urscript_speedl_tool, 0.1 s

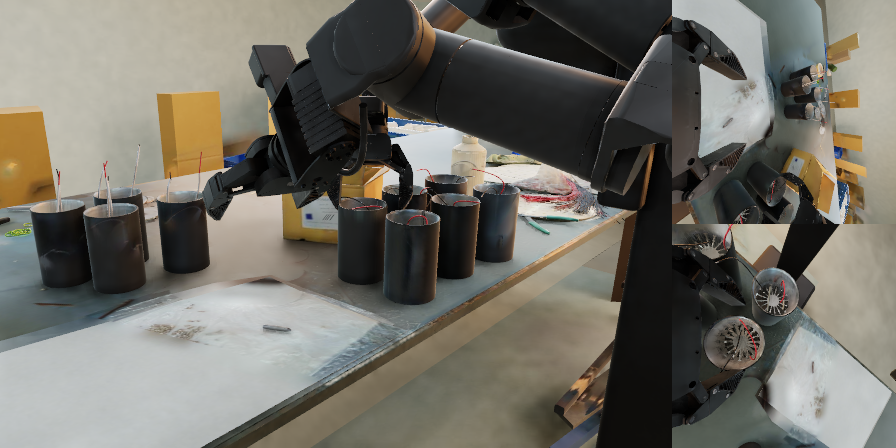R 53 304 947, -5 91 -40, -99 1 15, 108. L -110 211 702, -40 62 67, 86 1 51, 108. Camera 415, 0 31 95, 100 0 0

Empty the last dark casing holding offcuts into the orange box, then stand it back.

speedl(in_tool([0.105, -0.092, -0.060, 0.10, 0.01, -0.32]), a=5) # right
rq_move(1) # right
speedl(in_tool([0.000, 0.000, 0.000, 0.00, 0.00, 0.00]), a=5) # left
rq_move(0) # left
